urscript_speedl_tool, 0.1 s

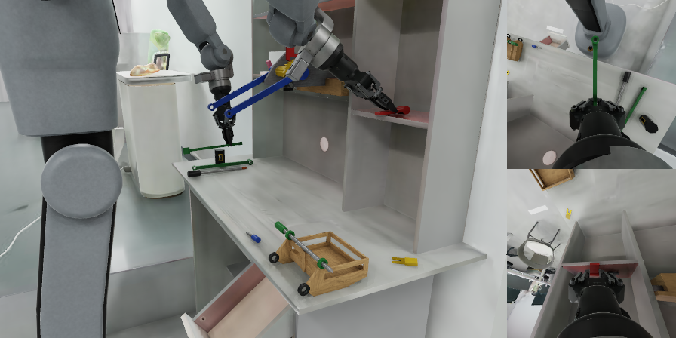R 307 115 865, 78 63 4, -12 8 99, 28. L -84 284 1267, 14 97 -21, -67 25 70, 12. Camera 410, 0 28 96, 100 0 0

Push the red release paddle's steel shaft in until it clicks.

speedl(in_tool([0.000, 0.000, 0.000, 0.00, 0.00, 0.00]), a=5) # right
rq_move(255) # right
speedl(in_tool([0.107, -0.022, -0.086, 0.31, 0.09, -0.54]), a=5) # left
rq_move(255) # left
